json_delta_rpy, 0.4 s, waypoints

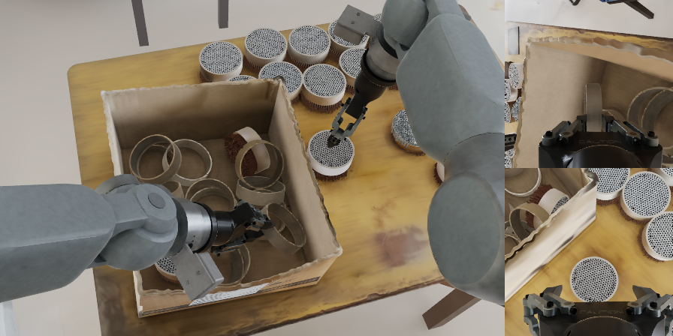R 708 -205 120, 8 14 -99, 86 -50 0, 101. L 513 -67 106, 34 -59 -74, -36 64 -68, 23. Camera 169 3 870, 51 -5 -86, -1 -100 6

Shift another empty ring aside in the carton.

{"right": {"position": {"x": 0.0, "y": 0.2, "z": -0.1}, "rotation": {"roll": 0.1, "pitch": 0.0, "yaw": 0.0}}, "left": {"position": {"x": -13.0, "y": 1.2, "z": -0.3}, "rotation": {"roll": 1.3, "pitch": 0.6, "yaw": -8.2}, "grip": 0.00}}
